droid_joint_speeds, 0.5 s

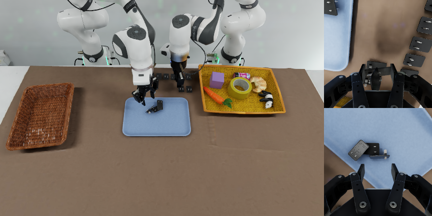R joints 11 -1 27 -135 0 143 -5, 414 -81 71, 10 10 -99, 70 -72 0, 57. L joints 14 -25 -73 -142 -27 130 46, 283 69 54, 1 5 -100, -98 -19 -2, 51. Camera 1033 -45 868, -58 3 -81, 2 100 2

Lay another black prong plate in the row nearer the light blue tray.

[0.00, 0.00, 0.00, 0.00, 0.00, 0.00, 0.00, 0.35, 0.12, 0.07, -0.14, 0.01, 0.11, 0.05, 0.03, 0.88]
